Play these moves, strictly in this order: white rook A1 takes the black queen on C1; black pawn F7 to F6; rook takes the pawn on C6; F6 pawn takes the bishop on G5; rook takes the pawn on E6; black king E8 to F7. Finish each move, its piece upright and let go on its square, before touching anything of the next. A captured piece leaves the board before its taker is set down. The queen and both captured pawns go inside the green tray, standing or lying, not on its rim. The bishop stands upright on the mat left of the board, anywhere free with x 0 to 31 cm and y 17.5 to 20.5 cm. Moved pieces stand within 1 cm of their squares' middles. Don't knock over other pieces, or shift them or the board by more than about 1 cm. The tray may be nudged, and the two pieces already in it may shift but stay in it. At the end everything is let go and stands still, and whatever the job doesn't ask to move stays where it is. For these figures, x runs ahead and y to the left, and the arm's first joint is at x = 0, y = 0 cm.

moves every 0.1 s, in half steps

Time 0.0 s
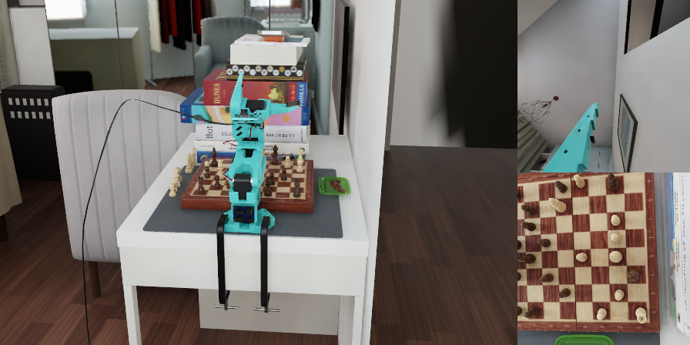C521 R497547511496406467599499490110

R503498516490500502460
R503496530480502503460
R507494554464502506460
R508492574450500506460
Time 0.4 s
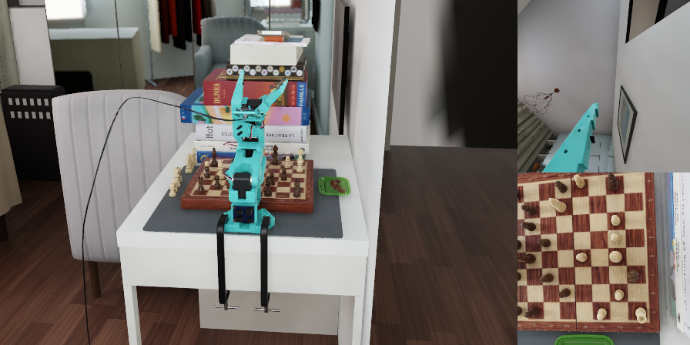C521 R498547517497402482600499490062

R508492572450502506460
R507492566454500505467
R508496563456502505483
R508500563454502505493
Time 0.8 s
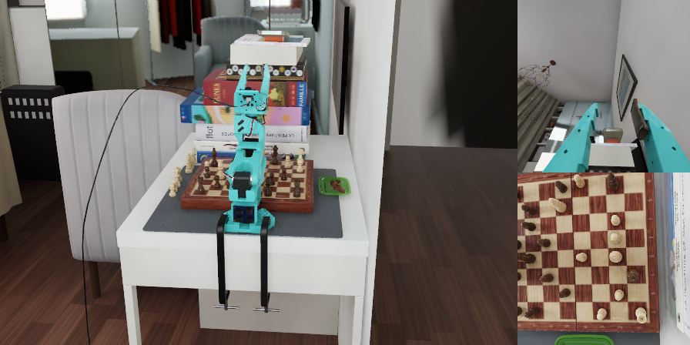C521 R500546533501402519600500491024

R508504563454502505500
R507506558458500505500
R507508556458500505500
R507512556458500505500
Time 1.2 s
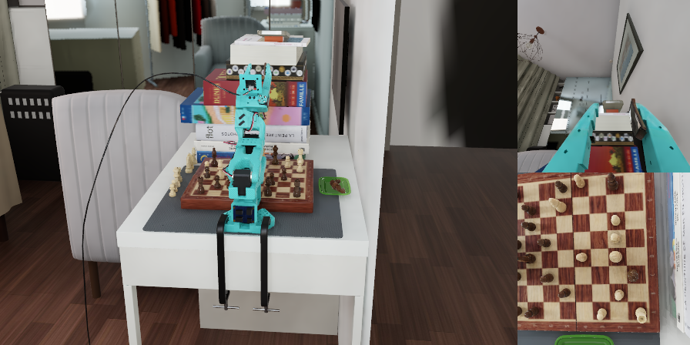C521 R501549545505412548600501492022

R506516550458500505500
R506518548458500505500
R507518543460500504500
R507520543458502505500
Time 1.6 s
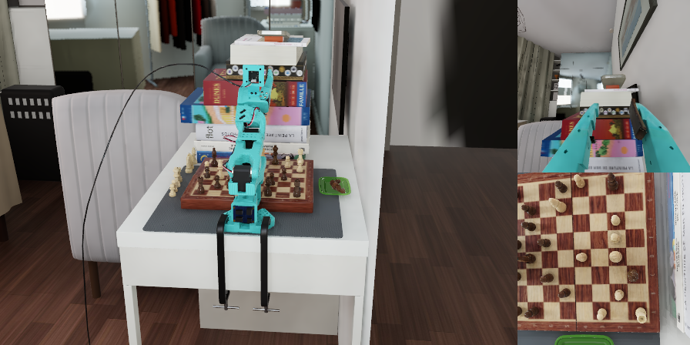C521 R502553555507432573600502492022

R500522538458498505500
R496524537458496505500
R500526535460498504500
R501530532458498505500
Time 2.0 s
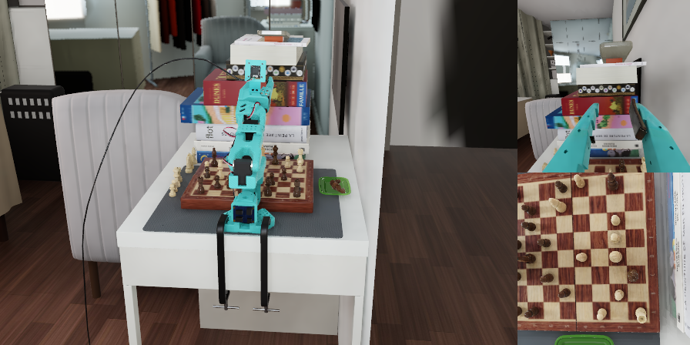C521 R503560563509457590600504492022

R501532528456498505500
R500532524458498503500
R500534522458498503500
R499536520456498503500
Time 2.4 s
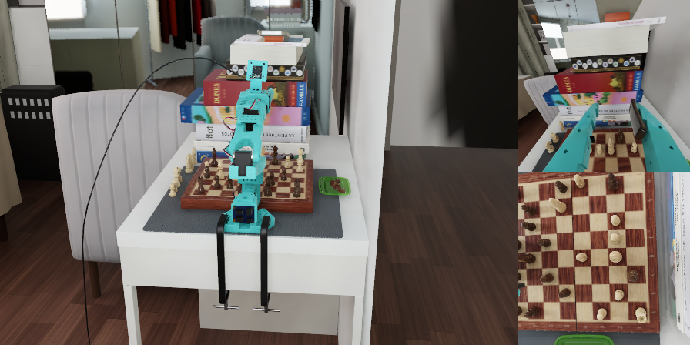C521 R503567568509488599600505492022

R499538516454498503500
R498540514454498503500
R498542511452498504500
R497542509450498504500
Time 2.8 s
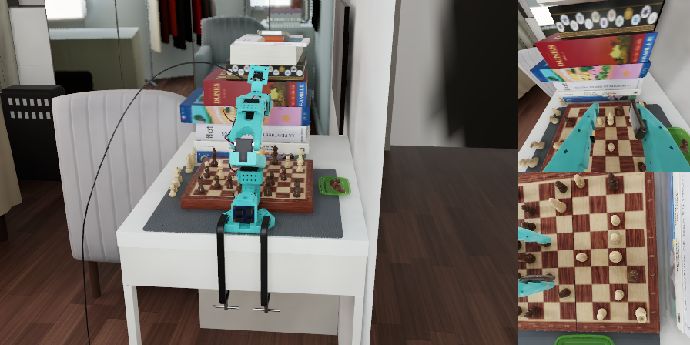C521 R503577570508523597599506491022

R499542504450498504500
R496544503450498504500
R496538501458498503500
R498532498464498502500
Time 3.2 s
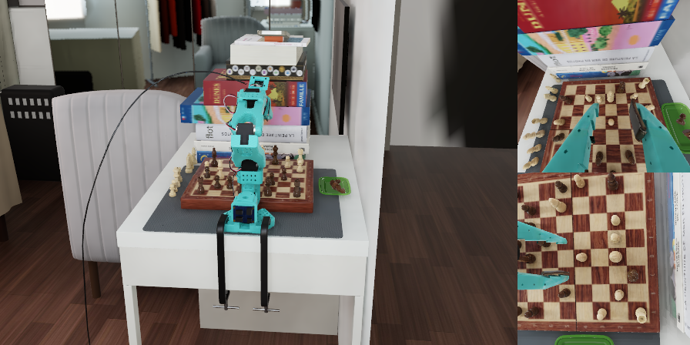C521 R502585570506553585599505489022

R498522498472500503500
R498516500480500501500
R500506500492498499500
R502498502
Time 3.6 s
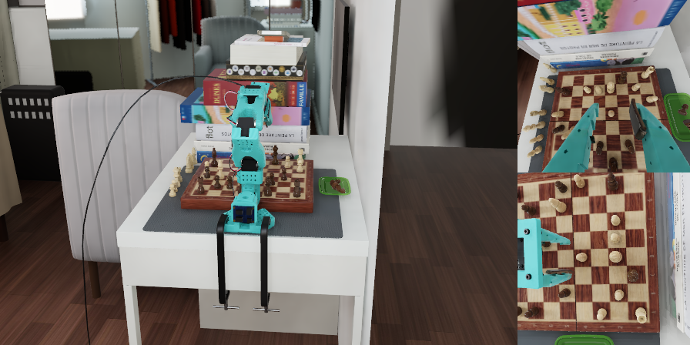C521 R502588569506562578599506488022

R502496502
hold
hold
hold
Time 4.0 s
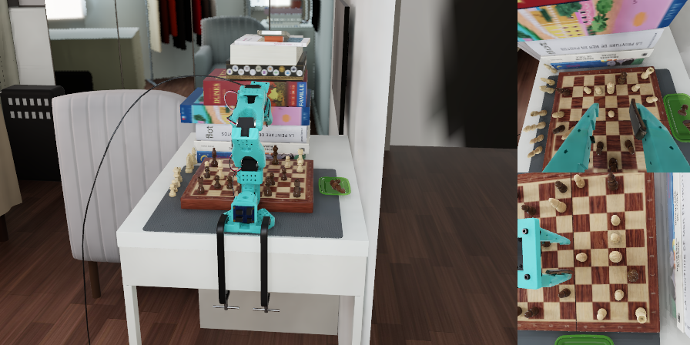C521 R502588570506562578599506488022

R507502503498502500500
R511506506494506501500
R512514514488506502500
R515522520482508503500
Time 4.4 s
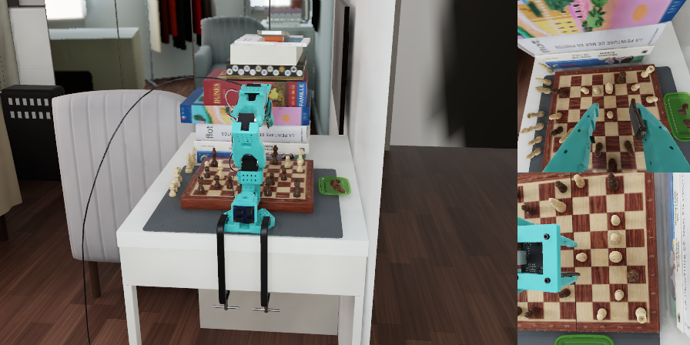C521 R503590572507567574599505486022

R518526525480508503500
R519528527480510503500
R521530527480510503500
R521532527482508503500
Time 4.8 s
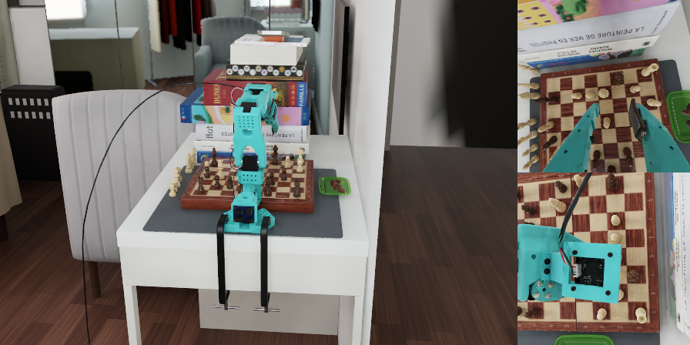C521 R507596577509576564598505481022

R521534529482508503500
R521532529485508505500
R519528529492508503500
R517524530498506500500
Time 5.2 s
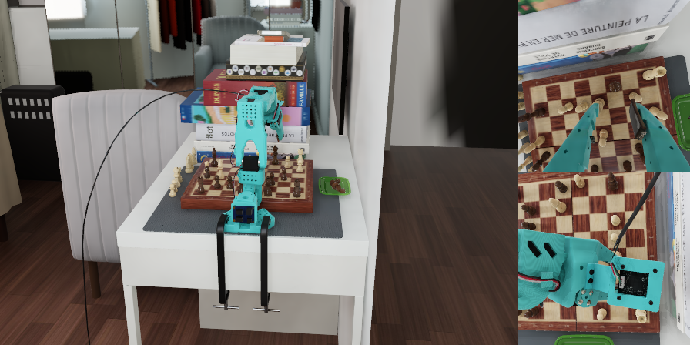C521 R510602583509582556597506476022

R514518522
R513514516502504500500
R506506509
R500500502500500500500
